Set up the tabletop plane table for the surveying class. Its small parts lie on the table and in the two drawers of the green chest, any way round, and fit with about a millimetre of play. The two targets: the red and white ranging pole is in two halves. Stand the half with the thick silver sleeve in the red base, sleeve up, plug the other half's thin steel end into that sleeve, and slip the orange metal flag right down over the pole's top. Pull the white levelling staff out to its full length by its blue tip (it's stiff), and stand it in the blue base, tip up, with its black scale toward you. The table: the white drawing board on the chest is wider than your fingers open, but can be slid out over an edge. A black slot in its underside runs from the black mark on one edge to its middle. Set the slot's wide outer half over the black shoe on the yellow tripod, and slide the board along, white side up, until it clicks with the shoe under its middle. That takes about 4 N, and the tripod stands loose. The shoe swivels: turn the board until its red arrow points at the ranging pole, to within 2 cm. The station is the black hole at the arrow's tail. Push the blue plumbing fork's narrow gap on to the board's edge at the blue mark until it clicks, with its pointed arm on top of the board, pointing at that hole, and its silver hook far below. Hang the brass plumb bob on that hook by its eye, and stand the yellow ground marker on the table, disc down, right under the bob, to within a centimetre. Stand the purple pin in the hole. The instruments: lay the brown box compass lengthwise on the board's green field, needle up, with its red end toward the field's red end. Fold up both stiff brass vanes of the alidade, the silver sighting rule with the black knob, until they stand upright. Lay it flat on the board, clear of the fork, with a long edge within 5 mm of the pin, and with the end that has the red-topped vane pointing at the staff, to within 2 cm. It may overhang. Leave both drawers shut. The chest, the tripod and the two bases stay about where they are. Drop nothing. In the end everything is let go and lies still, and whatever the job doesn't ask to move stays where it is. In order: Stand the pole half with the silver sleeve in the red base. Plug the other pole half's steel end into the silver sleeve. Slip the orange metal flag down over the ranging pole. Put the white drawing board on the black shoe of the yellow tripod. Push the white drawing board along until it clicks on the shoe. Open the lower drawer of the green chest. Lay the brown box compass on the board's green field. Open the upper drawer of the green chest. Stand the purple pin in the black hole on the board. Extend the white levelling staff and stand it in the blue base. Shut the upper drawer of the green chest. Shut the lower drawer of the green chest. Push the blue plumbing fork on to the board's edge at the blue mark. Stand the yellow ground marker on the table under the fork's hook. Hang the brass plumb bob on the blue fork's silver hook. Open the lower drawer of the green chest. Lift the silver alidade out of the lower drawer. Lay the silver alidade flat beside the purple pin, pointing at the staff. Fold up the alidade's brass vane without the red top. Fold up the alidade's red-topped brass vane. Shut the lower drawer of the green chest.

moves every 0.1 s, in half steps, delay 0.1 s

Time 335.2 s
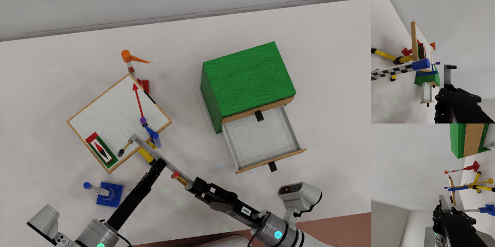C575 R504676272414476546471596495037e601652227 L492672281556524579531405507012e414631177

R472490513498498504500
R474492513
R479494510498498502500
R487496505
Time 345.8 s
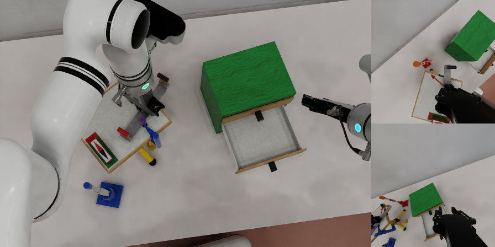C575 R565677313481585549596526491037e630600251 L482683309500600499584500445012e462595262

Le486502501
Le484500500
Le484500500
Le484500500
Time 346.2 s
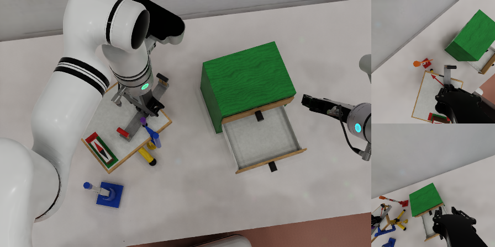C575 R565677313481585549596526491037e630600251 L482683309500600499584500445012e462596262

Le484500500
Le484500500
Le484500500
Le484502500
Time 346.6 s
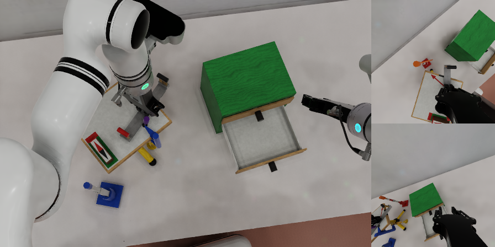C575 R565677313481585549596526491037e630600251 L482683309500600499584500445012e462596262

Le484502500
Le484502500
Le484502500
Le484502500
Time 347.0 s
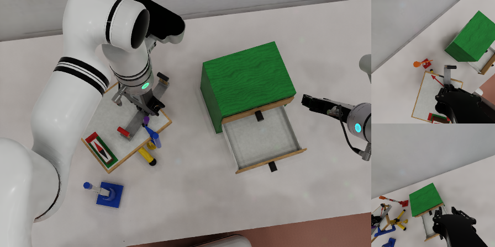C575 R565677313481585549596526491037e630600251 L482683310500600500584500446012e462596262

L500500498e484502500
Le484502500
L502500498e484502500
Le484500500
Le484500500
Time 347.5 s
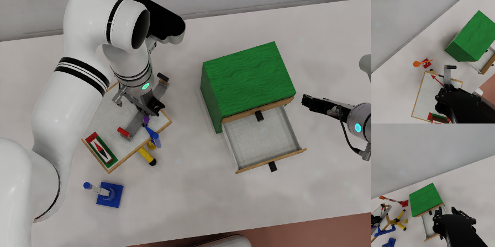C575 R565677313481585549596526491037e630600251 L482683309500600499584500445012e462596262

Le484500500
Le484500500
Le484500500
Le484500500
Le484500500
L500498500502500500514e484500500
L500498500502500500511e484500500
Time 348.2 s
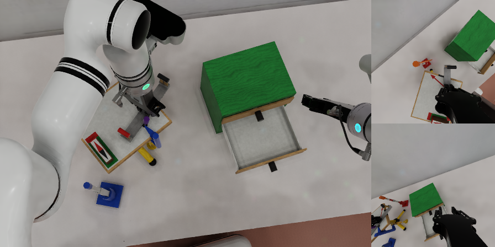C575 R565677313481585549596526491037e630600251 L483683309500600500584500446013e462596262

L496502502500500500508
hold
L504500498
hold
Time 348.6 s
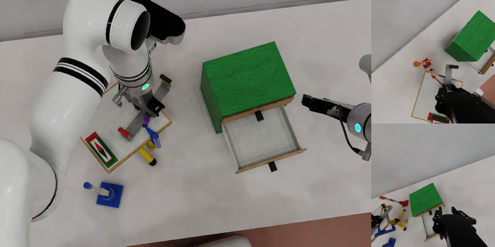C575 R565677313481585549596526491037e630600251 L483683309500600500584500445022e461596262

hold
hold
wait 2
R491508487494492501493 L502496502
R481514474488486501493 L502490502
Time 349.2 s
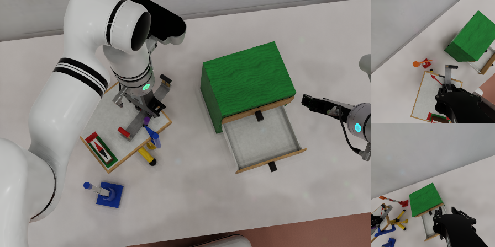C575 R564678311480586547596526494035e630599251 L482683309500600500584500446022e461595262

R476524461482480500495 L506478503
R468530455482474500500 L506470505
R479522470488484503500 L504478504
R481526470494486503500 L504478500e498488500
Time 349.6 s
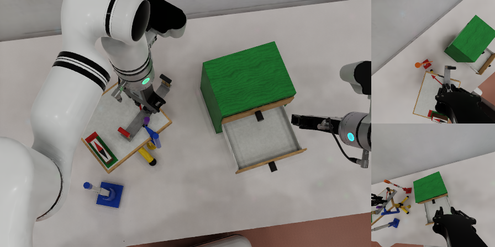C575 R559683303473590534596527505031e630598253 L483678310500600500584500446022e464593262

R478538458496482504500 L502472500
R477544449494480503500 L502470504
R481546454501482506500 L492480499506494501500e448492501
R486552456507484507500 L480486496510490501500e407498501
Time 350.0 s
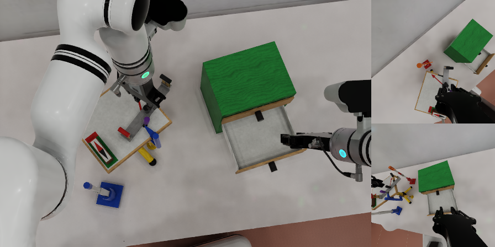C575 R555690295467590529594529519031e630603249 L484673310500600502585501447022e461591262

R487556446508486505500 L462490498512490501500
R489556451512492505500 L454494499514484501500
R491558455516494506500 L452498493514482499500
R493560453516498506500 L447500490514482499500
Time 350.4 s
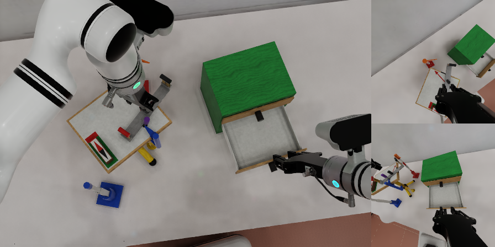C575 R553702286462586534591529530031e631614235 L477672309500599511590505457022e443591260

R498562458518504504500 L439502486518480500500
R502564460520508504500 L432502481520478498500
R499550468514508503500 L441502484514484499500
R495528489506506503500 L442504480512484499500
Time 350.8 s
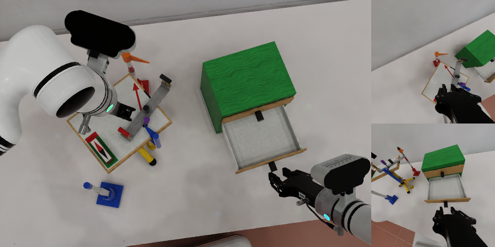C575 R553714279461580546591526531031e627625216 L466673305498597522595508471022e426591252

R491510511 L440504474517482496500
R492506515 L436504473514484497500
R494504519 L436504473514484497500e439488443
R494504523 L437506469516484498500e439488433
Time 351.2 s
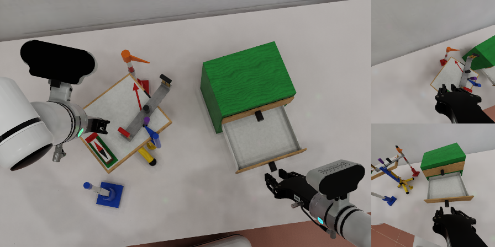C575 R551715282461579547591527531031e625629213 L456673300499595533598507483022e413592242

R494502523 L431506467514484497500
R493500527 L433506465512484497500
R493500529 L433506463513484495500
R491500531 L435508463513486495500
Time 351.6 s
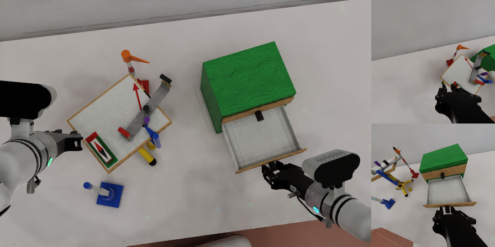C575 R550715287461579547591527530030e624631219 L444674292498591542600505495022e403590227

R488500537 L434510461512486497500
R488500543 L434510459512486497500
R488500543 L438510459511488495500
R485500551 L440510460509488495500
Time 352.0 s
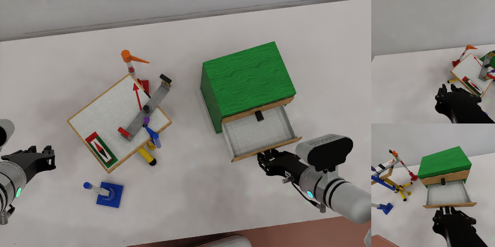C575 R547715295461579547591527530030e623633228 L432676285497587550600501504022e397589210

R482500556 L444510460508488497500
R486498539 L464508474504492498500
R489498533 L485504488
R491500533
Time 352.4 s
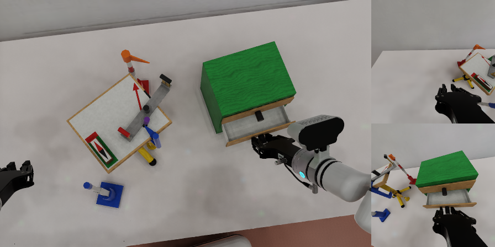C575 R544715303461579547591527530030e621634236 L425677280496585553600499509022e395588198

R490498537
R491500527
R494500521
R494500517
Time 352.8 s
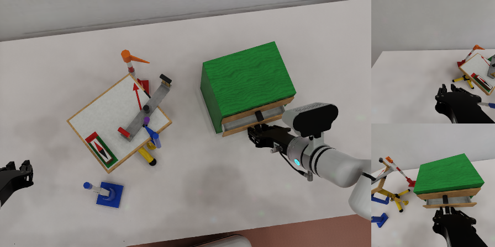C575 R543715309461579547591527531030e620634242 L425677280496585553600499509022e395587198

R496500518
R496500518
R497500514
R497498514
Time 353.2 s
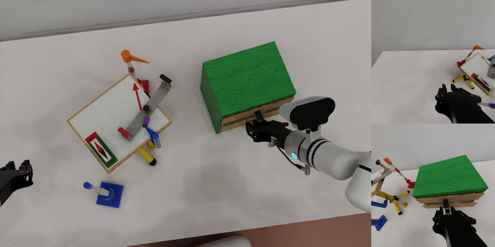C575 R542715311461579547591526531030e618634245 L425677280496585553600499509022e395587198

R496498516
R497498512
R499500506
R500500504
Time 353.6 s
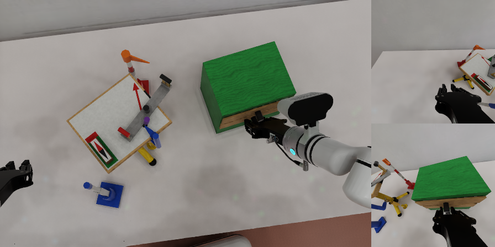C575 R541715313461579547591527530030e618634246 L425677280496585553600499509022e395587198

R500498504
R500498504
R500498504
R500498504
hold
R505496494
R508494485
R513494469
R518496460
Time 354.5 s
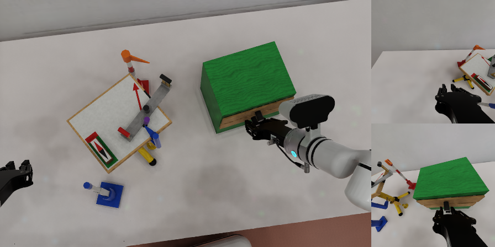C575 R542713310460578548591527531030e620633244 L425677280496585553600499509022e395587198

R530484465498504496500
R535470471498506496500
R545444493499508492500
R556428504495510489500
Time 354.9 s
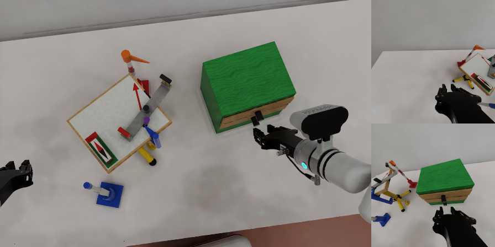C575 R548707306465580549593525527030e624628240 L425677280496585553600499509022e395587198

R555416514497508488500
R557416516497508486500
R554416520497510488500
R552416521497510488500
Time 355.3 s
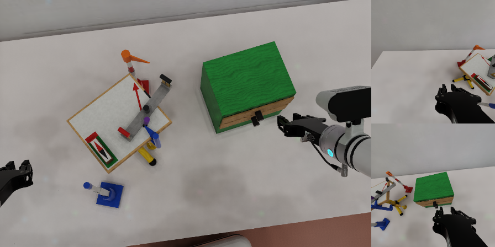C575 R558689310474583549596519519030e629614246 L425677280496585553600499509022e395587198

R544430519497508488500
R537444516497506490500
R521472506499502494500
R512492503
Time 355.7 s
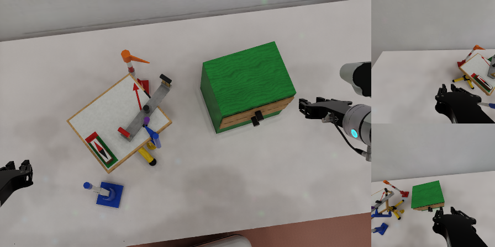C575 R564677313480585549598514515030e630602251 L425677280496585553600499509022e395587198

R506502497
R504504496
R504504496
R502504496
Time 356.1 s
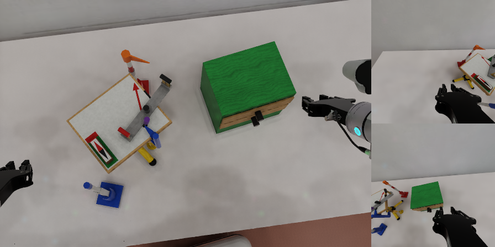C575 R565677313481585549598514515030e630600251 L425677280496585553600499509022e395587198

R502502498
hold
hold
hold
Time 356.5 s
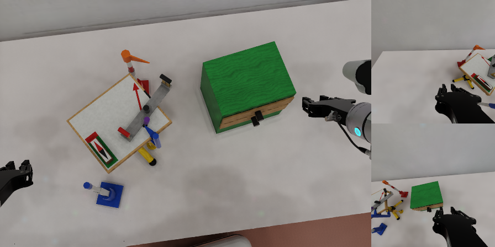C575 R565677313481585549598514515030e630600251 L425677280496585553600499509022e395587198

hold
hold
hold
hold
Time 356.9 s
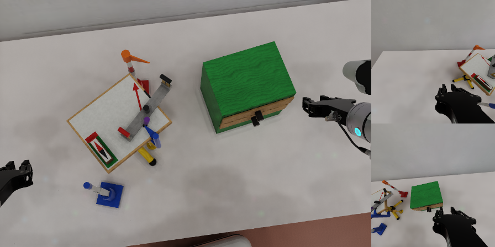C575 R565677313481585549598514514030e630600251 L425677280496585553600499509022e395587198

hold
hold
hold
hold
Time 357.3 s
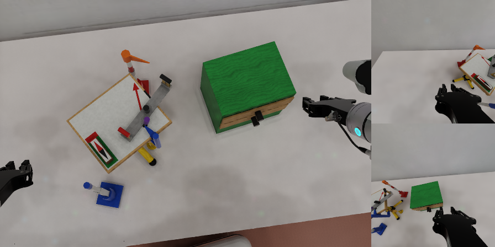C575 R565677313481585549598514514030e630600251 L425677280496585553600499509022e395587198

done
